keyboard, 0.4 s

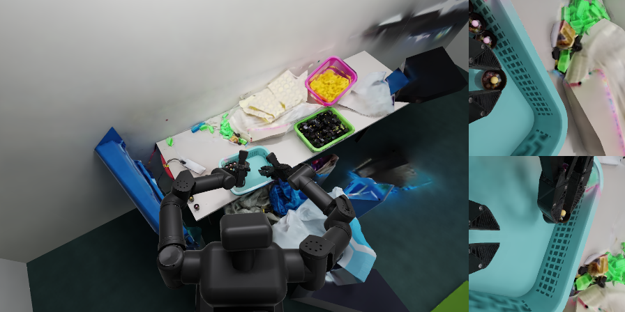R 166 1318 692, -50 74 45, 67 0 74, 17. L 57 1304 728, 15 69 71, 98 0 -21, 27. Camera 1388, 0 86 51, 100 0 0

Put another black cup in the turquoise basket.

R> x1 L> d1 f8 w1 x10
